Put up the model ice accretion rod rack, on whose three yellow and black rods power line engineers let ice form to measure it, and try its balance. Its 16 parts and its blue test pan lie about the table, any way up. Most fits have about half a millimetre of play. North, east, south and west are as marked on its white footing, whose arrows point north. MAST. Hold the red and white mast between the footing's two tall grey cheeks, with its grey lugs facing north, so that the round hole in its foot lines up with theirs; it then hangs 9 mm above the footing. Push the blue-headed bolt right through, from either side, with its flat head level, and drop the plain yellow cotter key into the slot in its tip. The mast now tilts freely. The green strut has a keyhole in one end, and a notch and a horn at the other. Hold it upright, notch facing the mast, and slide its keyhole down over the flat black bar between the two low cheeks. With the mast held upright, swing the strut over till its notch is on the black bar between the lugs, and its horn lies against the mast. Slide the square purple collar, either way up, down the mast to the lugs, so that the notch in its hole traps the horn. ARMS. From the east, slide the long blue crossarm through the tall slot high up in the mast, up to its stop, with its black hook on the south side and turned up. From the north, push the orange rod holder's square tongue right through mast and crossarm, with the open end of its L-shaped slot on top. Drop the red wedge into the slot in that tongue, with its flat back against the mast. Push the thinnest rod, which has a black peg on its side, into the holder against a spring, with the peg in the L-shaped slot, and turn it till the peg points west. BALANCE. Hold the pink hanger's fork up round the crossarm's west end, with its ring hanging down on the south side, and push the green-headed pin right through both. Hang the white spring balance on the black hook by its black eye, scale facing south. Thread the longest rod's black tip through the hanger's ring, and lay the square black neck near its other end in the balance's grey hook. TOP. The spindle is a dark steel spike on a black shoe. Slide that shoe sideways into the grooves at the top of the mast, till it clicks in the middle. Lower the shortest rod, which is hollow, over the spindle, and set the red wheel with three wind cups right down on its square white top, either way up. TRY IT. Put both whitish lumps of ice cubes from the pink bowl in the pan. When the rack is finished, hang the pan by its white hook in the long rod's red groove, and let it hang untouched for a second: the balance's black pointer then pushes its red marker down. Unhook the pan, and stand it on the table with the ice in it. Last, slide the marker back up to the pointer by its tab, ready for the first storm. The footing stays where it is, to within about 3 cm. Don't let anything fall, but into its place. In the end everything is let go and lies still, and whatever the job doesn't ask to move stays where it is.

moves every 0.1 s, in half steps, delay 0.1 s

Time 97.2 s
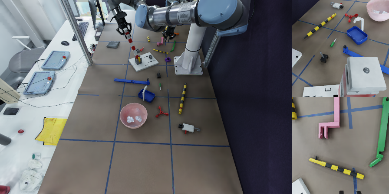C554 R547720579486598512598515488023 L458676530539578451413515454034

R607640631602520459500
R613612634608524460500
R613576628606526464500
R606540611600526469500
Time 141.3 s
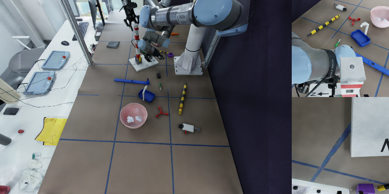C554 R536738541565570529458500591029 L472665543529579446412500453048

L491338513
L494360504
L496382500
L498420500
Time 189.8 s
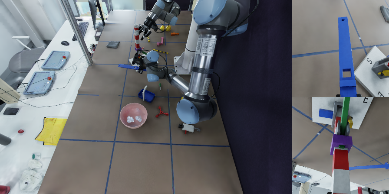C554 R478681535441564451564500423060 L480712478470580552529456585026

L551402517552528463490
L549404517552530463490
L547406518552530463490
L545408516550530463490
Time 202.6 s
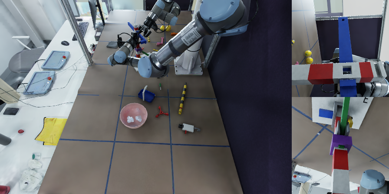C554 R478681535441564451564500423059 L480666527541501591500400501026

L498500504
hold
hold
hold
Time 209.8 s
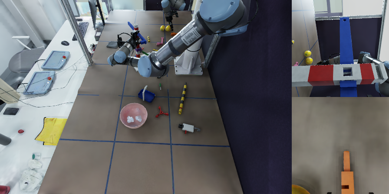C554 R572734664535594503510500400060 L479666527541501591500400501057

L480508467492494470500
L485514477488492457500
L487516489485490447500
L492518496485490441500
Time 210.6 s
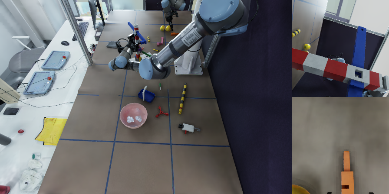C554 R572734664535594503510500400060 L477670523534496594465407509057

L500522508482488433500
L500522508482488433500
L498522508482488433500
L498524508484488433500
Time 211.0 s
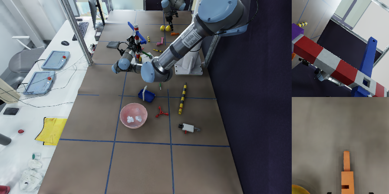C554 R572734664535594503510500400060 L477672524528495596440421513057

L499524510485488435500
L499524510485488435500
L500524508483488435500
L500522508482488433500
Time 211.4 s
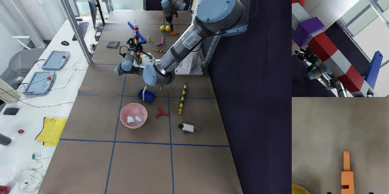C554 R572734664535594503510500400060 L477675525522494597420442514057

L500522508482488433500
L500522508482488433500
L498522508484488433500
L499522512485488437500
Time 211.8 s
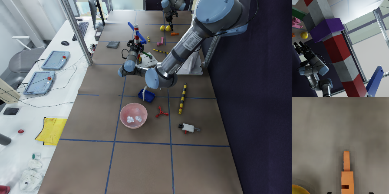C554 R572734664535594503510500400060 L477678526515497599407467513057

L501522516485490441500
L501516516487492453500
L503512518492494466500
L503506520495496478500
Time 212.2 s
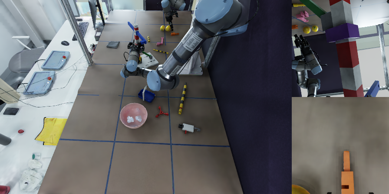C554 R572734664535594503510500400060 L476681528511500599401491511057

L503504520497498488500
L503502520500498492500
L503500520
L503498520
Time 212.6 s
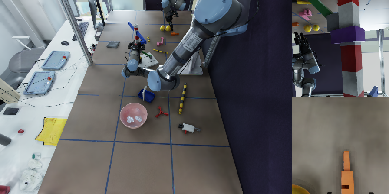C554 R572734664535594503510500400060 L477682529509501600400499509057

L503498520
L503498518500500498500
L501498516
L501498514
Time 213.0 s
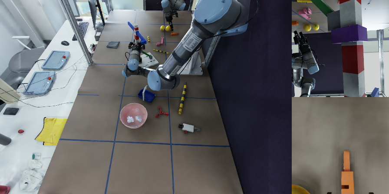C554 R572734664535594503510500400060 L477682531509500600400500509057

L501498514
L501498512
L501498512500500498500
L501498512
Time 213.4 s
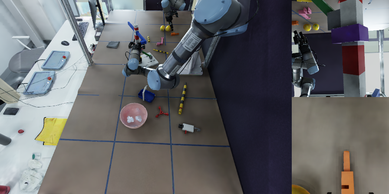C554 R572734664535594503510500400060 L477682533509500600400500509057

L503498512
L503498512
L503498510
L503496510
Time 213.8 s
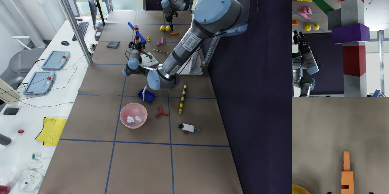C554 R572734664535594503510500400060 L478682534509501600400501509057

L505496510
L505496510
L507496510
L504496508
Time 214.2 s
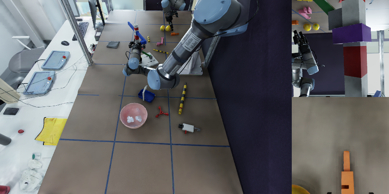C554 R572734664535594503510500400060 L478682535509501600400501509057

L502496506
L502496504
L500496504
L500496504
L500496502
hold
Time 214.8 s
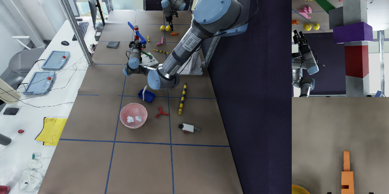C554 R572734664535594503510500400060 L478682535509500600400501509057

hold
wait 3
R504512500500500500494
R508522500500500500494
R512532501500500500494
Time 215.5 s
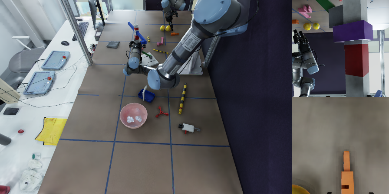C554 R572735664535594503510500400060 L478682535509500600400501509057

R514540501
R514542499
R514540499
R512536499
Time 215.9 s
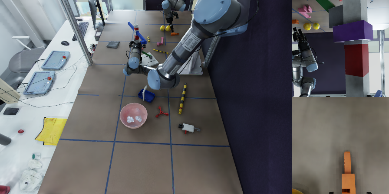C554 R573739665535594503510500400054 L478682535509500600400501509057

R512534499
R510532499
R510528499
R510526497
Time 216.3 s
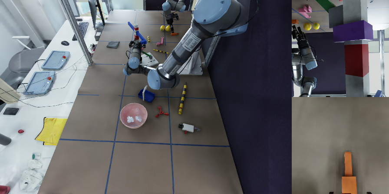C554 R575743665535594503510500400054 L478682535509500600400501509057

R508524498
R508522498
R508520498
R506518500
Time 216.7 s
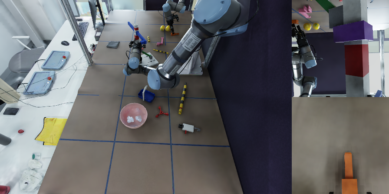C554 R576745665535594503510500400054 L478682535509500600400501509057

R506516500
R506516500
R504512498
R504512498
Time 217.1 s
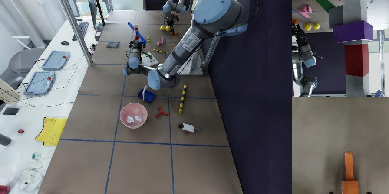C554 R576747665535594503510500400054 L478682535509500600400501509057

R504510498
R504510498
R504510498
R504510498
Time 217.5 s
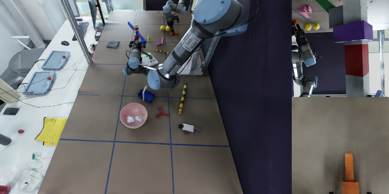C554 R577748665535594503510500400054 L478682535509500600400501509057

R502510498
R502510498
R502510498
R504510498
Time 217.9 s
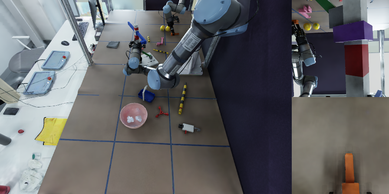C554 R577749665535594503510500400054 L478682535509500600400501509057

R504510498
R504510498
R502508498
R502506498
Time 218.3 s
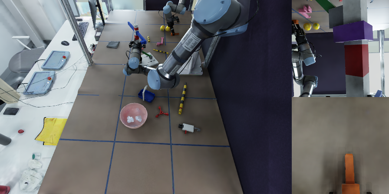C554 R577750665535594503510500400054 L478682535509500600400501509057

R502506498
R502504498
hold
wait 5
R498500500500500500460
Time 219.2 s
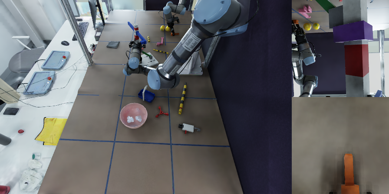C554 R578751664535594503510500400054 L478682535509500600400501509057

R498500502500500500460
R498500502500500500460
hold
R500498502500500500461
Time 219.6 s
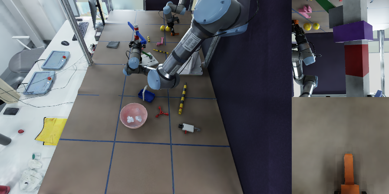C554 R578751665535594503510500400033 L478682535509500600400501509057

R500500500500500500473
R500500500500500500473
R500500500500500500473
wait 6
R500492500
R500486500
R500470500
R500456500
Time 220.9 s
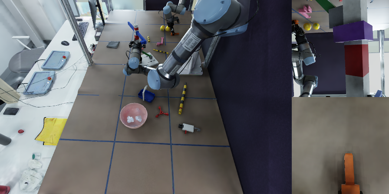C554 R578750665535594503510500400027 L478682535509500600400501509057

R500446500
R500438500
R500444500
R500452500
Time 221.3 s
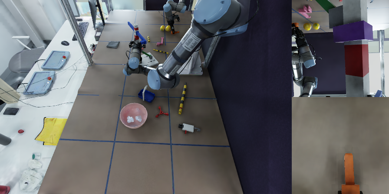C554 R578745665535594503510500400027 L478682535509500600400501509057

R500466500
R500478500
R500488500
R500494500
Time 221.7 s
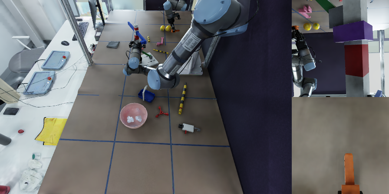C554 R578740665535594503510500400027 L478682535509500600400501509057

hold
hold
hold
hold
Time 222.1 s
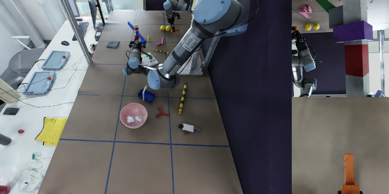C554 R578739665535594503510500400027 L478682535509500600400501509057

hold
R498502494498498500490
R487504475488490503490
R471506445476480509490
R449506411459466516490
R429502376443452525490
R408492343430438534490
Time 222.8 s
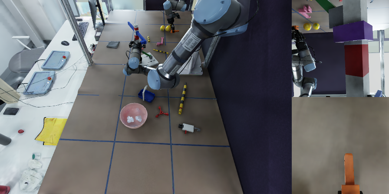C554 R575740659532595497517491402027 L478682535509500600400501509057

R392478317418428544490
R379460298411418557490
R371438287407412569490
R366416283406408579490
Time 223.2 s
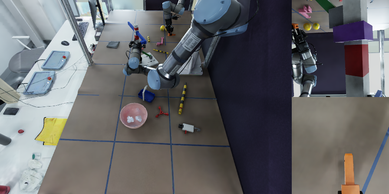C554 R563738639521594474547467418027 L478682535509500600400501509057

R397428333427430566490
R399412337428430572490
R402396345430432580490
R400376343427430590490
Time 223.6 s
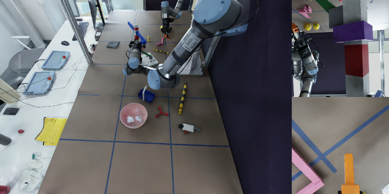C554 R549729616507585447580463452027 L478682535509500600400501509057

R402360349427430598490
R411354363431436600490
R424358384437444595490
R437370405444454585490
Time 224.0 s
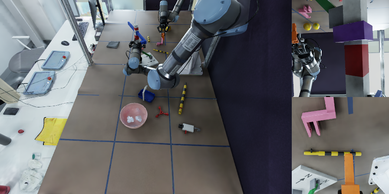C554 R537714598497565424598489486027 L478682535509500600400501509057

R452392428456464572490
R465418450467474554490
R478448469480484535490
R487470483487492521490
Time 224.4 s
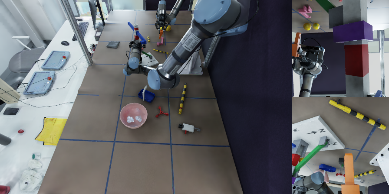C554 R531700588493547412598519502027 L478682535509500600400501509057

R491484490495496510490
R496492496496498504490
R496496498
hold
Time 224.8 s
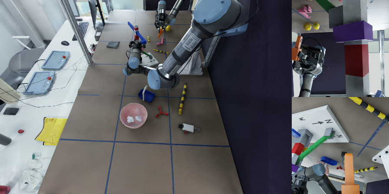C554 R530697587492544410597525504027 L478682535509500600400501509057

hold
hold
hold
hold
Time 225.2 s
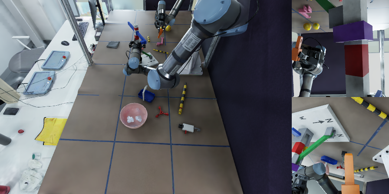C554 R530697587493543410597525504027 L478682535509500600400501509057

hold
R496498494498498504490
R483492477495492516490
R461482452486482535490
R438468425477472557490
R415450398468462580490
R393430377461456600490
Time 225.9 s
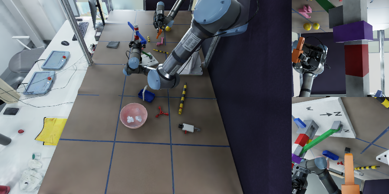C554 R526695582493538408593537508027 L478682535509500600400501509057

R379410364458452614490
R372390357455452627490
R372376359455454631490
R379368368455460629490
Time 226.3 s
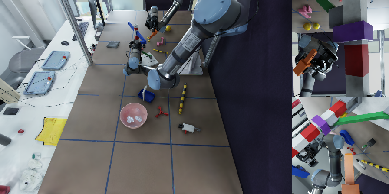C554 R512686566499519402565575514027 L478682535509500600400501509057

R394372383458466620490
R413384404465472602490
R436410429474480577490
R458440454483488551490
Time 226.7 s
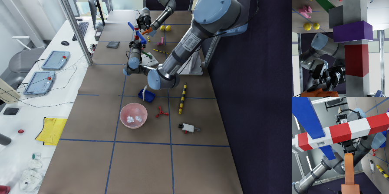C554 R499671552509504400519598506027 L478682535509500600400501509057

R477464473490492531490
R487482487495496516490
R494490494496498508490
R498496498
